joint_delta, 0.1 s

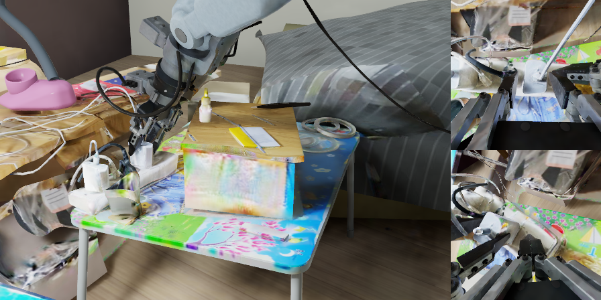R joints 18 85 -110 27 141 -37 -22, 721 -20 38, 26 51 -82, 29 -85 -44, 0. L joints -17 -76 78 -54 -120 31 -28, 722 23 69, 48 -14 -86, -26 -96 1, 45. Camera 296 880 457, 27 -88 -38, -96 -29 1

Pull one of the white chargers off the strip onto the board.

R491500497499499502501500 L505497502506502499503501
